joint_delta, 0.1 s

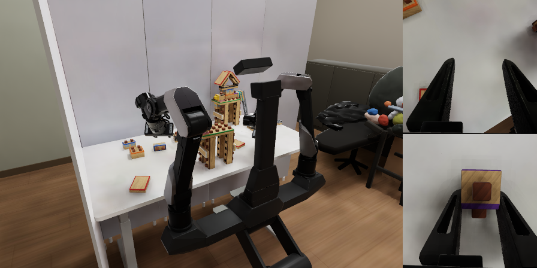R joints 39 101 -41 28 -30 88, 217 -257 33, 30 -37 -88, -75 -66 2, 31. L joints 6 68 -48 29 -25 28, 242 286 189, 61 -37 -71, -52 -86 0, 50. Camera -638 602 613, 79 -45 -41, -49 -87 0

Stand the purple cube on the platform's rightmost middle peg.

R494462410594562521469 L500500500500500500501
